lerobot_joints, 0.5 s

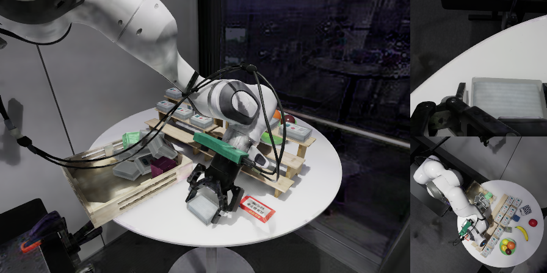R joints 4 47 -24 -90 3 93 -21, 463 -185 14, -70 -1 -71, -2 100 1, 83. Camera 200 -490 453, 60 64 -49, 73 -69 -1
{"j1.pos": 3.6, "j2.pos": 47.1, "j3.pos": -23.6, "j4.pos": -90.5, "j5.pos": 2.9, "j6.pos": 92.6, "j7.pos": -21.3, "grip.pos": 99}

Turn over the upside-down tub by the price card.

{"j1.pos": 3.6, "j2.pos": 47.5, "j3.pos": -23.4, "j4.pos": -89.8, "j5.pos": 2.7, "j6.pos": 92.4, "j7.pos": -21.1, "grip.pos": 100}
